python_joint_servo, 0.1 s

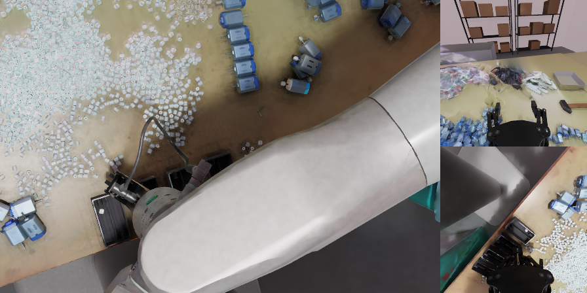R joints 78 9 -109 -112 10 62 57, 209 18 32, -1 0 -100, 76 65 -1, 3. L joints -11 16 -1 -116 -18 52 0, 570 232 254, 96 -13 -26, -14 -99 -1, 70. Camera 346 94 694, -16 -26 -95, -27 -91 30
right.servo_j([1.362, 0.161, -1.899, -1.954, 0.167, 1.076, 0.991])
right.gripper.move(0.003)
left.servo_j([-0.198, 0.272, -0.019, -2.020, -0.307, 0.901, -0.008])
left.gripper.move(0.070)

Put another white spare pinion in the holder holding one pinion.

right.servo_j([1.348, 0.125, -1.889, -1.924, 0.178, 1.101, 0.986])
right.gripper.move(0.000)
